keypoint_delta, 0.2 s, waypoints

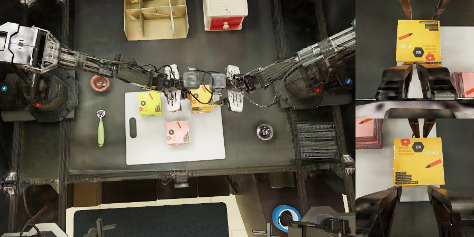R 138 921 267, -51 86 -2, -3 0 100, 40. L 40 923 275, 61 79 3, 7 -1 -100, 4. Camera 1002, 0 98 20, 100 0 0

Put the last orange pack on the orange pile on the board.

R496502493497497503494496494 L504500495508494503509494494
